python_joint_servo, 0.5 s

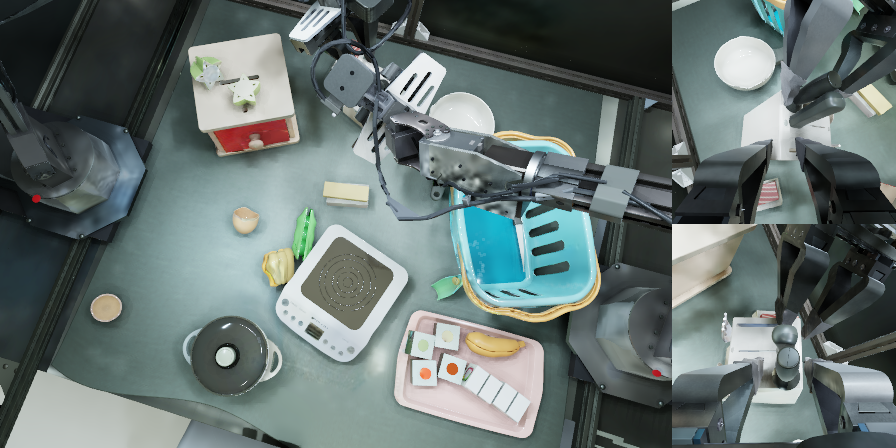R joints -12 16 11 -64 39 45, 231 21 143, 66 43 -62, 75 -37 54, 31. L joints 47 19 1 -39 61 88, 270 54 137, -22 -55 -81, -90 43 -4, 20. Camera -119 -10 719, 22 6 -97, 27 -96 1
right.servo_j([-0.211, 0.280, 0.195, -1.109, 0.681, 0.789])
right.gripper.move(0.031)
left.servo_j([0.817, 0.332, 0.014, -0.677, 1.062, 1.540])
left.gripper.move(0.020)

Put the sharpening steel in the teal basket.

right.servo_j([-0.212, 0.281, 0.191, -1.097, 0.682, 0.775])
right.gripper.move(0.000)
left.servo_j([0.817, 0.343, 0.015, -0.666, 1.070, 1.536])
